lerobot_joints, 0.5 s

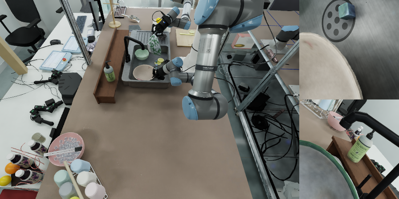R joints 14 -76 109 -20 63 -14, 396 -71 263, 65 66 -37, 73 -40 56, 7. L joints -13 -101 -101 -136 -68 38, 368 189 42, 54 -27 -79, -71 35 -61, 8. Camera 378 1117 1003, 2 -58 -81, -100 -4 1
{"right_j1.pos": 13.6, "right_j2.pos": -76.2, "right_j3.pos": 109.2, "right_j4.pos": -20.1, "right_j5.pos": 62.8, "right_j6.pos": -13.9, "right_grip.pos": 8, "left_j1.pos": -12.6, "left_j2.pos": -101.3, "left_j3.pos": -101.4, "left_j4.pos": -135.8, "left_j5.pos": -67.6, "left_j6.pos": 38.0, "left_grip.pos": 9}

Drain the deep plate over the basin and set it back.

{"right_j1.pos": 13.6, "right_j2.pos": -76.2, "right_j3.pos": 109.2, "right_j4.pos": -20.1, "right_j5.pos": 62.8, "right_j6.pos": -13.9, "right_grip.pos": 0, "left_j1.pos": -12.5, "left_j2.pos": -101.2, "left_j3.pos": -101.6, "left_j4.pos": -135.1, "left_j5.pos": -67.5, "left_j6.pos": 38.0, "left_grip.pos": 37}
